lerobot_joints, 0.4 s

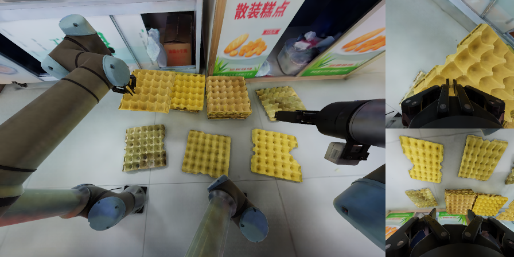R joints 45 -127 110 -96 -70 -40, 378 -364 434, 51 -1 -86, 0 100 -1, 87. L joints 78 -79 88 -100 -90 126, 582 312 255, 0 0 -100, 68 -74 1, 13. Camera 206 -63 759, 33 4 -94, 5 -100 -2
{"right_j1.pos": 44.8, "right_j2.pos": -127.4, "right_j3.pos": 110.2, "right_j4.pos": -96.5, "right_j5.pos": -69.8, "right_j6.pos": -40.1, "right_grip.pos": 99, "left_j1.pos": 77.6, "left_j2.pos": -78.7, "left_j3.pos": 88.5, "left_j4.pos": -99.9, "left_j5.pos": -90.2, "left_j6.pos": 125.6, "left_grip.pos": 15}

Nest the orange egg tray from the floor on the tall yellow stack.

{"right_j1.pos": 44.8, "right_j2.pos": -127.4, "right_j3.pos": 110.2, "right_j4.pos": -96.5, "right_j5.pos": -69.8, "right_j6.pos": -40.1, "right_grip.pos": 100, "left_j1.pos": 60.7, "left_j2.pos": -66.2, "left_j3.pos": 72.1, "left_j4.pos": -96.0, "left_j5.pos": -90.3, "left_j6.pos": 108.8, "left_grip.pos": 0}
